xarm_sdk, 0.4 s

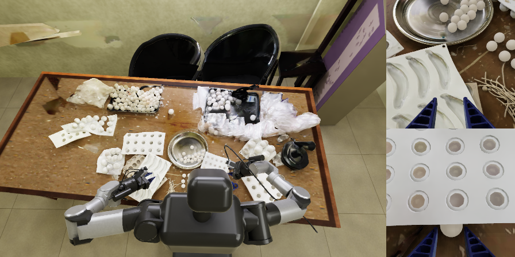R 340 -196 25, 18 57 -80, 95 -31 0, 31. L 276 298 135, 54 -58 -61, -73 -68 0, 31. Camera -90 9 1426, 48 3 -88, 1 -100 -2
right.set_servo_cartesian([339.7, -195.9, 25.4, -179.7, -36.9, 71.7])
right.set_gripper_position(258)
left.set_servo_cartesian([276.2, 298.1, 134.8, -179.6, -52.4, -47.6])
left.set_gripper_position(251)

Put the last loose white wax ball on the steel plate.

right.set_servo_cartesian([341.9, -190.1, 18.5, -179.8, -36.9, 72.0])
right.set_gripper_position(248)
left.set_servo_cartesian([276.0, 298.1, 134.7, -179.7, -52.5, -47.5])
left.set_gripper_position(249)
